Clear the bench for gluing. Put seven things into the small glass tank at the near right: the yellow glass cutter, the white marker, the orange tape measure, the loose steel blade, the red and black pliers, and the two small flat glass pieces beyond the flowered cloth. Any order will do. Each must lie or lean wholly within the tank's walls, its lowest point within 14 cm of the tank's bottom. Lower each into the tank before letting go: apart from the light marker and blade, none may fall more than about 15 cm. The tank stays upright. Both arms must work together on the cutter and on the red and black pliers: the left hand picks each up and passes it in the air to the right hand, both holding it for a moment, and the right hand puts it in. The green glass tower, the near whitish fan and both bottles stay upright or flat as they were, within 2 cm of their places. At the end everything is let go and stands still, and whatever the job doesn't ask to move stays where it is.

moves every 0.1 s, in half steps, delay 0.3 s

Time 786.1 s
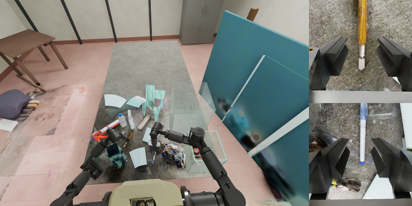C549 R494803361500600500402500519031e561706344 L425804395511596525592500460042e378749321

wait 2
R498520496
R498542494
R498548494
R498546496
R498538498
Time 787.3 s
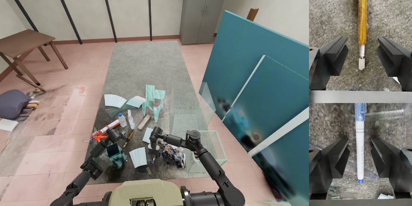C549 R493816360500600500402500521026e558714342 L425804395511596525592500460042e378749321

R500500500500500500492
R500500500500500500492
hold
hold
hold
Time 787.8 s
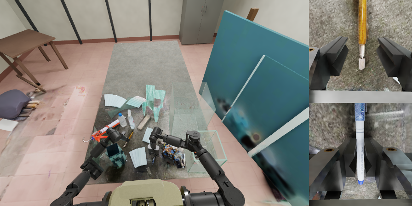C549 R492817360500600500402500520009e558715342 L425804395511596525592500460042e378749321

hold
R502470500
R502442500
R518406499500494500492
R536384499500488500492
R550378500500486500492
R556378498500484500492
R558376498500482500492
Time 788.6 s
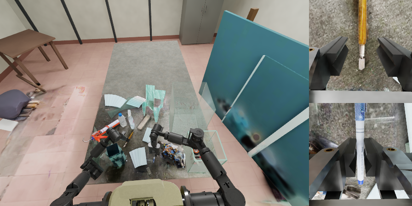C549 R495803359501600499401501517009e562707344 L425804395511596525592500460042e378749321

R558376498502482500492
R560378499502484500492
R564380499500486500492
R570386497500486500492
R577388496500484500492
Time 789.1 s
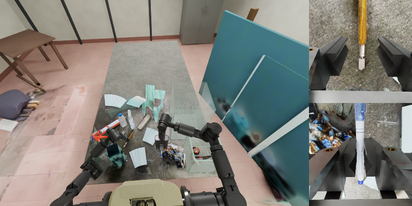C549 R510771358501600500400501501009e578689346 L425804395511596525592500460042e378749321

R587398493500482502492
R595406493500482502492
R609422492500480500492
R617436491500480500492
R627462492500480500492
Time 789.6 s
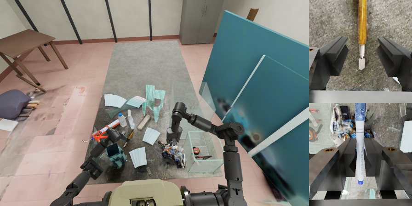C549 R530742357500600499401500485009e595674342 L425804395511596525592500460042e378749321

R633480492502480500492
R629516490500480500492
R621546489500478500492
R595582491500488500492
R573608493
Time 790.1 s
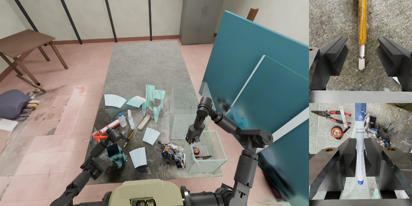C549 R562731354501600500407501464009e621672333 L425804395511596525592500460042e378749321

R546624495e556572472
R528632496e542570479
R512636497
R504634498
R500632498
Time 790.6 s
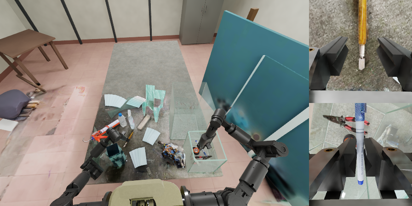C549 R582756353501600500410501457009e641687323 L425804395511596525592500460042e378749321

R500632496
R500612496
R500592498
R500564498
R500544498
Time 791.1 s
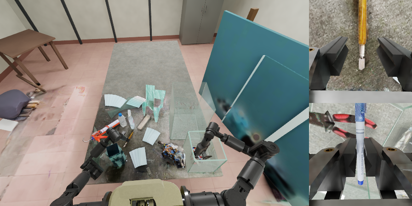C549 R583790352501600500410501457009e645701322 L425804395511596525592500460042e378749321

R500522500e500498502
R500506500e500490500
hold
hold
hold
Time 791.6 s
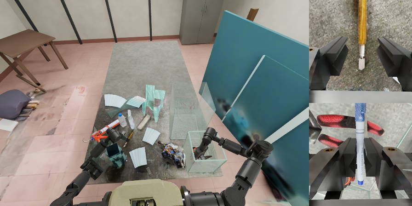C549 R583804352501600499410501457009e645706322 L425804395511596525592500460042e378749321

R500498500500500502520
R500498500500500502520
R500498500500500500518
R500498500500500500507
hold
hold
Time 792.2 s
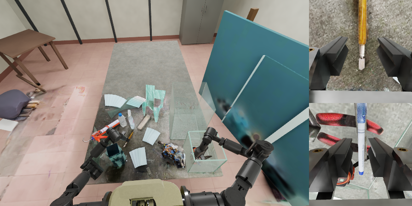C549 R583803352500600499410500457024e645705322 L425804395511596525592500460042e378749321

hold
hold
hold
hold
hold
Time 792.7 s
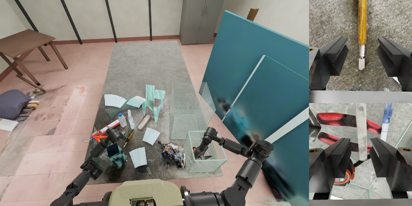C549 R583803352500600499410500457027e645705322 L425804395511596525592500460042e378749321

hold
hold
hold
hold
hold
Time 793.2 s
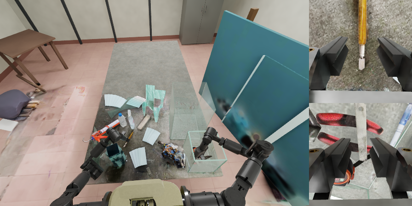C549 R583803352500600499410500457027e645705322 L425804395511596525592500460042e378749321

L504520504
L505540508498498502500
L503546508
L505542508
L504536506
L504528506
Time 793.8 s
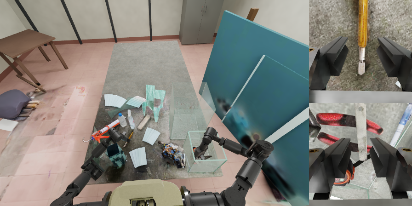C549 R583803352500600499410500457027e645705322 L425809396511596525592500461042e379749320

L502514504498498500460
L502504502498498500460
L500500500500500500469
L500500500500500500486
L500500500500500500486
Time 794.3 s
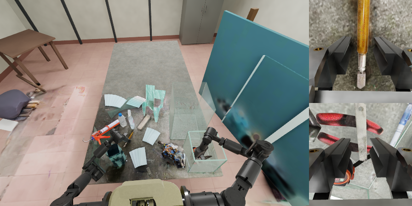C549 R583803352500600499410500457027e645705322 L426816397510597524592500462023e380751320

L500500500500500500486
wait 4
R500474500 L498478496
R500446500 L497458490
R500410502 L501436488502506500490
R500386502 L505424486500512500490
R500372502 L509412487500518500490
R500370502 L511406487502522498490
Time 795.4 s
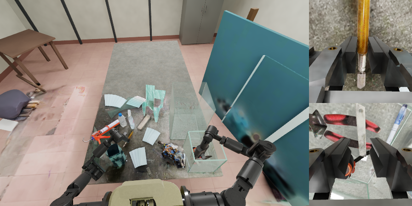C549 R583795352500600499410500457027e645702322 L426810396510597524592500461015e380749321

R496370502 L515402487502522498490
R492372503 L515402487500522500490
R478374504 L519400487500522500490
R467378506 L521400488502520498490
R453400507500508500514 L523400486502520498490
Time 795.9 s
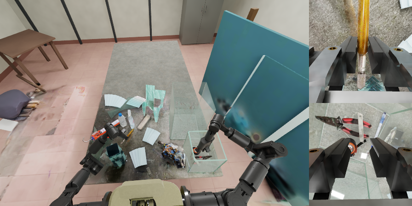C549 R583762352500600499410500457027e643689322 L429787392515596522584500445015e379739326

R445422508498518500514 L523402484500522498490
R435446507496540502510 L530404480500526498490
R431462509496560504500 L532406478502528498490
R419478510494564504500 L538416473502534498490
R411488511494566502500 L542424469502536498490
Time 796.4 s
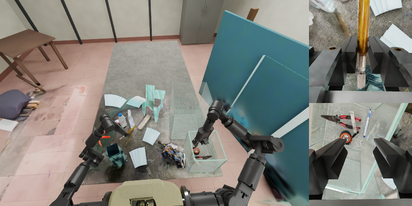C549 R572736354500600498405499469038e630676329 L435761388520596519571499429015e382724333

R401496513494566502500 L555450462502538498490
R393500514496564504500 L564474455502540498490e540484503
R387502513494564504500 L570490449500536500490e546498501
R387500513494566504500 L574496445500530500490
R385500513494566504500 L572498447500524498490
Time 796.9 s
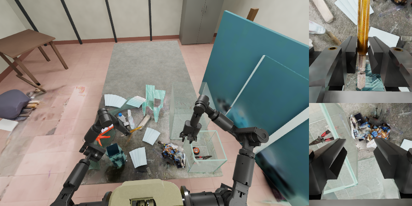C549 R549732357495600495405497532038e612670336 L447743380527595513544500410015e388711335

R383500515494566502500 L566498451500520498490
R381502515494564502500 L555500458500516500490
R379502515496562504500 L547500465500514500490
R397502512496554504500 L534500474500510500490e508492501
R413500509496544502500 L525500482500506500490e500490502
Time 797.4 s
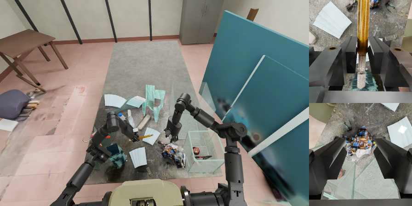C549 R518732361488599494444498583038e589668340 L465742367531595506521500402015e398711335

R437500505498530500500 L511500493
R458500503500520500500
R480502500500510500500
R494500502
R500500500
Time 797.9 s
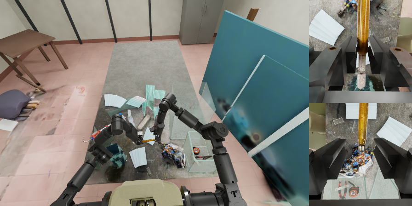C549 R496732364485599497482500598038e569667338 L471743362531595504515500401015e402710335

hold
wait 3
R498520500
R494540498
R494546498
R494544500
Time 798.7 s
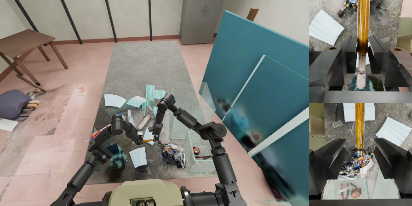C549 R494732364485599498486500599038e567668338 L471743362531595504515500401015e402710335

R496536500
R496528500
R498514500500500500462
R500504500500500500462
R500500500500500500473
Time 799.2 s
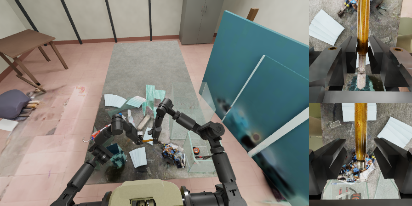C549 R492742364485599498485500599038e568672340 L471743362531595504515500401015e402710335

R500500500500500500487
R500500500500500500487
R500500500500500500487
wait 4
L500500500500500500528
L500500500500500500528
L500500500500500500526
L500500500500500500509
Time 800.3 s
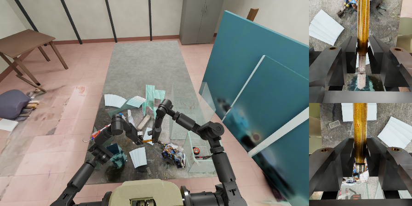C549 R492744364485599498485500599014e568673341 L471743362531595504514500401015e402710335

hold
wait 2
R526498502 L484486497
R554494506 L468474496
R587478511500494500490 L440462491500500500537
R608464510500488498490 L419456490500500500537
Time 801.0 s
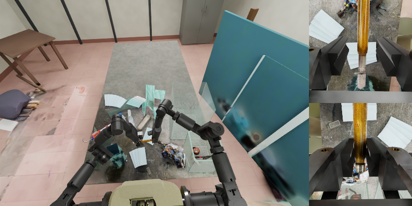C549 R493744364485599498485500599014e570673341 L471742361531595504514500401041e401709335

R614450509502484496490 L409466489502500500528
R614440505502480496490 L407478487500500500510
R616440503502478496490 L419488490
R618446501502478494490 L434492491
R620452501502476494490 L456494493
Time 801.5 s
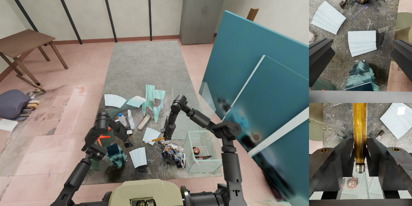C549 R518736366487599497475500597014e589669341 L453733359531595505514500401076e391707336

R622458501502476496490 L468496496
R624466501504476496490 L484498499
R626470502504476494490 L496500500
R628480502502476494490
R628488502502476494490
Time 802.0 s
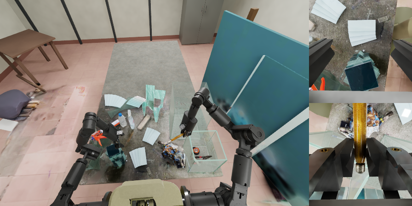C549 R550723366492600497452499588014e609665335 L440731357531595504515500401076e382708335

R626506500502474494490
R624522499504470494490
R602560500502480496490
R580592500500492498490
R548614500
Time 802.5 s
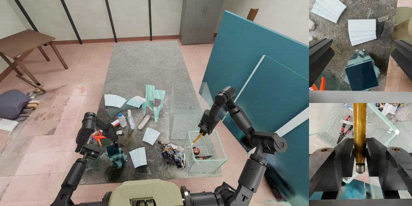C549 R583720366498600499431499572014e628666326 L439731357531595504515500401076e381708335

R522624500
R510628499
R504630498
R502630498
R502630498
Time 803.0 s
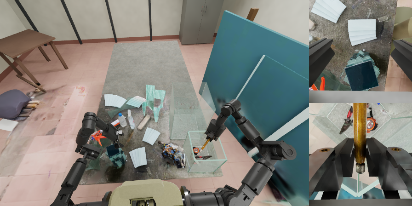C549 R597747366500600500426500567014e643679319 L439731357531595504515500401076e381708335

R500626498
R500622496
R500604496
R500586498
R500560500
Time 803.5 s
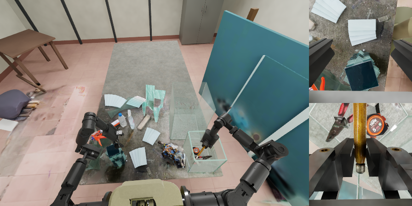C549 R597780366500600500426500567014e647692318 L439731357531595504515500401076e381708335

R500542498
R500520498
R500506500
hold
hold
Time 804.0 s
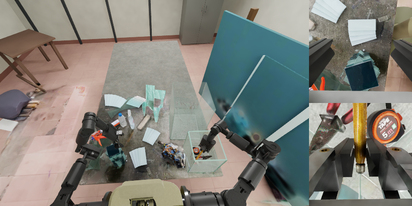C549 R598798366500600499426501567014e648698319 L439731357531595504515500401076e381708335

R500498500500500500519
R500496500500500500519
R500484500500500500517
R500470500500500500507
R500456500
R500446500
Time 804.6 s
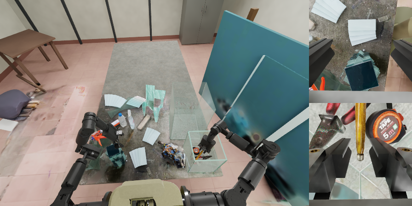C549 R598797366500600499426501567028e647698319 L439731357531595504515500401076e381708335

R500416502
R500390502
R500374502
R500370500
R498370502502500500540
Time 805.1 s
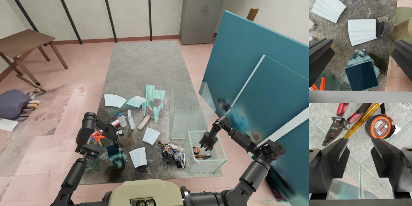C549 R598782366500600499426501567030e647693318 L439731357531595504515500401076e381708335

R498374502502500500540
R500392500500498500538
R500408500500498500519
R498436500500500500509
R498458502
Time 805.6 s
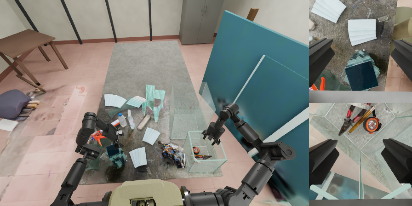C549 R598749366500600499426500567064e645681318 L439731357531595504515500401076e381708335

R500480500
R500494500
hold
hold
hold
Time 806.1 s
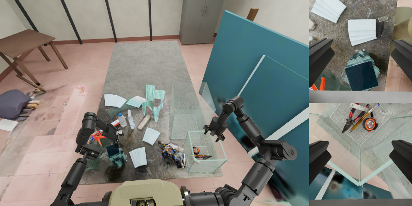C549 R598737366500600499426500567076e641676319 L439731357531595504515500401076e381708335

hold
hold
hold
hold
hold
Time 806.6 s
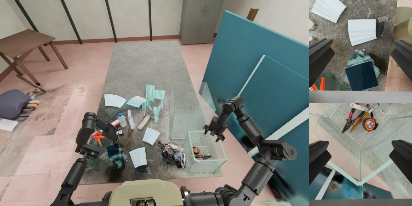C549 R598737366500600499426500567076e641676319 L439731357531595504515500401076e381708335

hold
hold
hold
hold
hold
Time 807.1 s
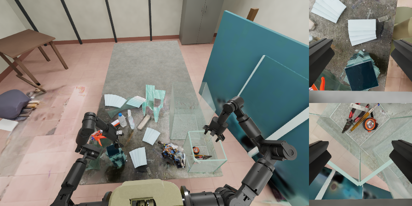C549 R598737366500600499426500567076e641676319 L439731357531595504515500401076e381708335

done
